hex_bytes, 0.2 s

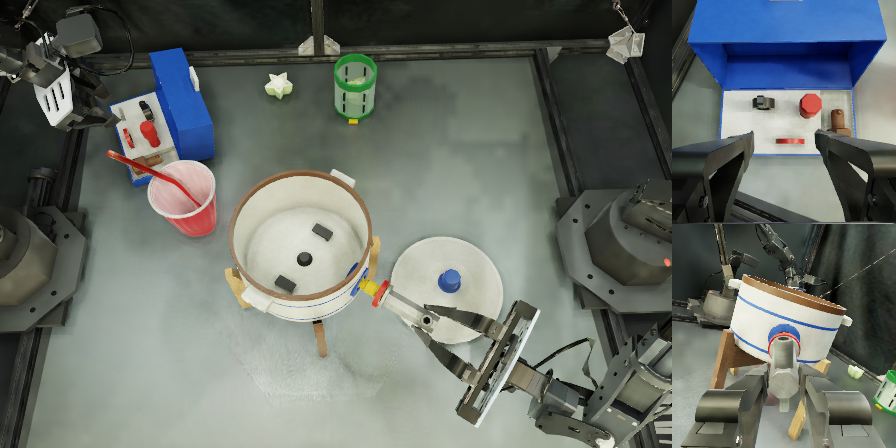R 105 620 179, -85 0 52, 50 -31 81, 22. L -365 673 544, 48 84 24, 40 3 -92, 47. Camera 778, 0 90 44, 100 0 0

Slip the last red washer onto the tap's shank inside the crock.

800800800800800800FFF7B37FD86980D7E07F41C1
